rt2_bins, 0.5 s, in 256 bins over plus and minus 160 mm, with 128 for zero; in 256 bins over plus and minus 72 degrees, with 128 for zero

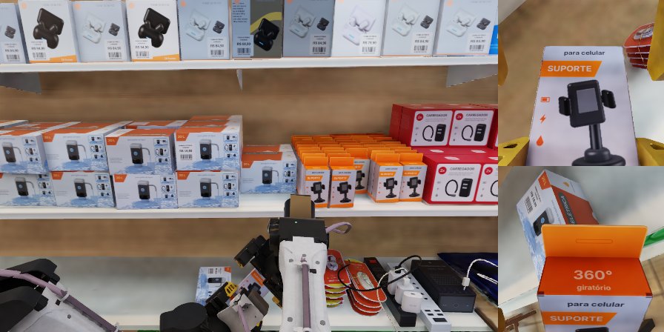R 257 -188 172, 60 37 -71, -31 -71 -64, 87. L 233 -152 139, 89 -45 4, -33 -69 -65, 50. Camera -321 -173 577, 96 1 -26, 1 -100 0

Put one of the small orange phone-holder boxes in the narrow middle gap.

0 128 128 128 128 128 128 20 128 128 128 128 128 128 229
